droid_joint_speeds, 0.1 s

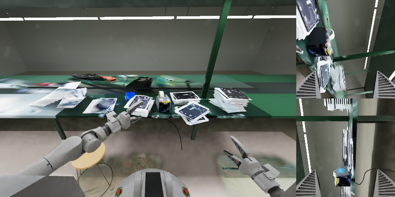R joints -94 -67 -47 -66 155 -11 63, 232 -475 42, 98 18 0, 0 0 -100, 119. L joints 81 49 25 -100 -124 15 -13, 365 78 220, 75 -66 3, -12 -9 99, 119. Base. Camera -243 25 614, 89 0 -46, 0 -100 -1

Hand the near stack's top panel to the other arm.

[0.00, 0.00, 0.00, 0.00, 0.00, 0.00, 0.00, 0.01, 0.08, 0.22, 0.08, -0.06, -0.51, -0.21, 0.00, 0.01, 0.000, 0.000, 0.00]
